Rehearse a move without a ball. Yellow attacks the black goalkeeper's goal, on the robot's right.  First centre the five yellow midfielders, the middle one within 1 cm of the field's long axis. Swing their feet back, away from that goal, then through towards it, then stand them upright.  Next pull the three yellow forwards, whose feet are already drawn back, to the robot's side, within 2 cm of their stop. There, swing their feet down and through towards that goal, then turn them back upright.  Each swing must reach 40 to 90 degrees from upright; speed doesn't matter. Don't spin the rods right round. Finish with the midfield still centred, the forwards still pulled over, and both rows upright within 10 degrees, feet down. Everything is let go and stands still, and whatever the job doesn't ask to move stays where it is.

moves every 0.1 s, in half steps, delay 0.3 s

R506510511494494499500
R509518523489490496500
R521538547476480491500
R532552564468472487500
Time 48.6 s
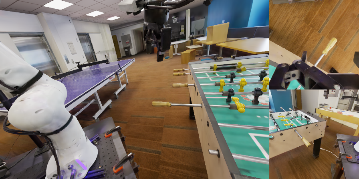C524 R517522355486596523472474592088e408453320

R541570587457462482500
R547582600451458481500
R550586608448456479500
R553586611446456480500
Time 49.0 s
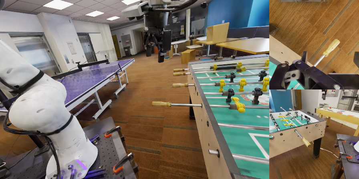C524 R518526362488599512461484591088e411453323

R557582613448456477500
R561578614448454477500
R564574618448454477500
R566574620448454477500
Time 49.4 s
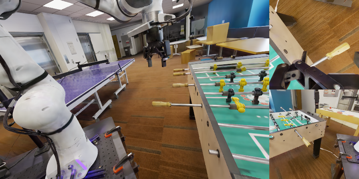C524 R523539378498599483440512579088e421452332

R567574624450456479500
R565574626450456479500
R565572624448456479500
R563570622446458480500
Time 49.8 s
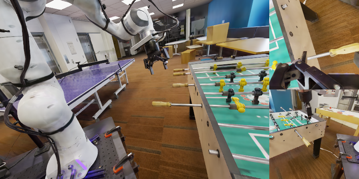C524 R530552397518588457424541551088e435457348

R561568622446458478500
R561568624446458478500
R563568626446458478500
R563570626446458478500
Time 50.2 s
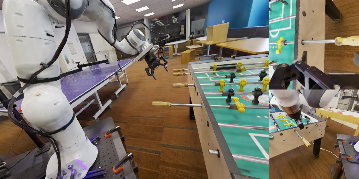C524 R537563413537574444420556522088e445465362

R569570623444458478500
R572568621444456478500
R578568618442456478500
R582568615442456478500
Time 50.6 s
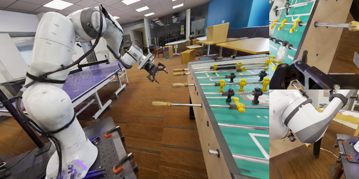C524 R543574432559554439426566487088e452481381

R589572608442456478500
R594574601442456476500
R597572585446458478500
R600572574451460481500
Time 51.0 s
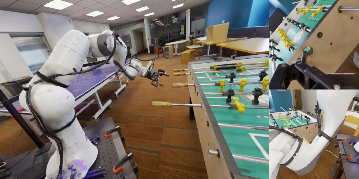C524 R553587448578531445441564452088e453501395

R596562559461466485500
R588552548468472489500
R572536536481480493489
R559528530489488496489
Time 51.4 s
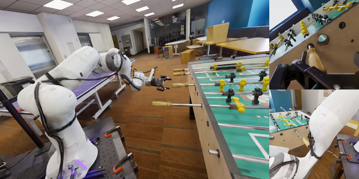C524 R565599458590509458460553426088e454523402

R546518524494494499480
R537512521496496501489
R527508518498496500490
R518506513
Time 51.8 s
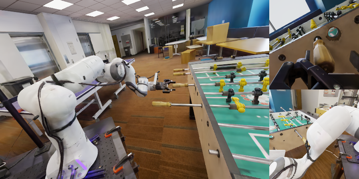C524 R574605461594501465469547417076e456538401

R514504512
R512502510
R513500508
R513500506
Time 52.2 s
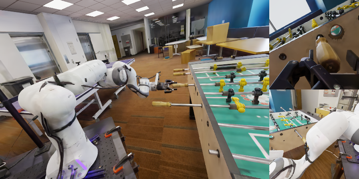C524 R576606462594500465469547417065e457544400

R511500504
R508502503
hold
hold
